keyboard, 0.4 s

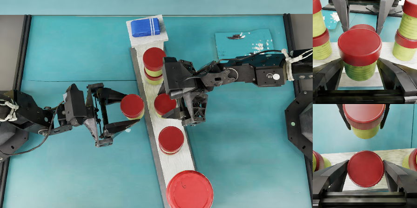R 17 658 198, -66 74 -12, -17 0 98, 54. L -66 660 183, 96 20 20, 21 0 -98, 51. Camera 797, -1 96 29, 100 1 0

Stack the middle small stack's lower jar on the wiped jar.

R> d13 r33 w2 x14 L> x16
